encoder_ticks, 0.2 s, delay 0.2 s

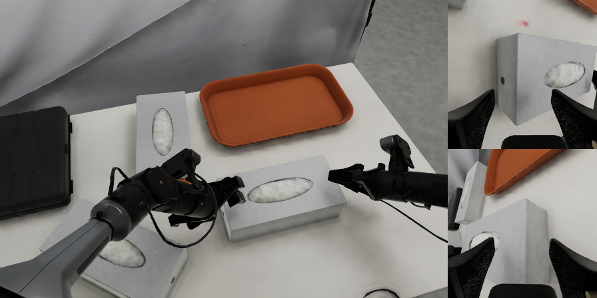R joints -31 106 -39 81 53 -87, 339 -339 74, 64 53 -56, -2 -72 -70, 67. L joints -39 121 -84 -42 37 -9, 348 -77 80, 15 -57 -81, -2 -82 58, 71. Camera 29 18 733, 56 -17 -81, -28 -96 0
1700,3249,1604,2973,2646,1055,67,1610,3422,1088,1565,2471,1949,71

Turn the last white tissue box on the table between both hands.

1725,3174,1538,2816,2719,1229,67,1610,3366,1140,1603,2443,1862,72
